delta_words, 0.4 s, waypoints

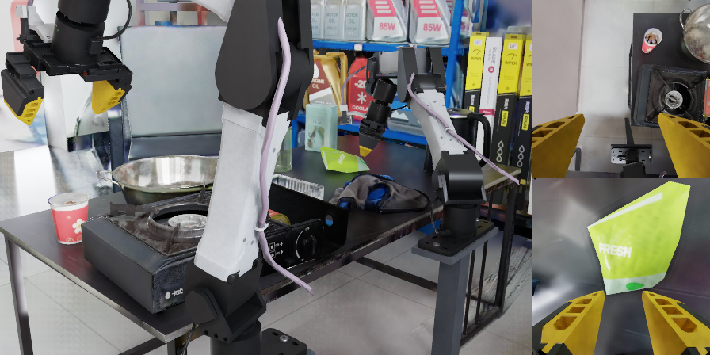R 267 382 1534, -30 95 -2, 18 8 98, 48. L -268 134 759, -35 88 32, 68 0 74, 94. Camera 436, 0 29 96, 100 0 0

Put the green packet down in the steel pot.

R right 22 down 4 away 6 tipaway 4 ccw 1 tipleft 2 open 46 L right 0 tipaway 0
